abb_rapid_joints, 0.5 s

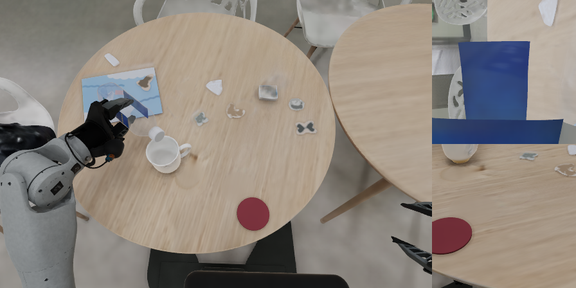R joints -154 -53 160 -113 43 5 89, 192 -343 215, 45 77 -45, 85 -52 -3, 82. L joints 104 -65 -117 -124 37 -28 -55, 446 266 207, 83 -42 -36, -34 13 -93, 57. Camera 107 37 759, 41 2 -91, 4 -100 0
T_ROB_R: MoveAbsJ [-154.4,-53.1,159.5,-113.0,42.9,5.5,88.7], vmax, fine, tool0;
T_ROB_R: g_MoveTo 82.2;
T_ROB_L: MoveAbsJ [103.9,-64.5,-117.4,-123.5,37.3,-27.8,-54.8], vmax, fine, tool0;
T_ROB_L: g_MoveTo 57.4;

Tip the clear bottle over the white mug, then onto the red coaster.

T_ROB_L: MoveAbsJ [105.9,-66.5,-117.2,-125.1,44.1,-31.1,-49.9], vmax, fine, tool0;
T_ROB_L: g_MoveTo 16.6;
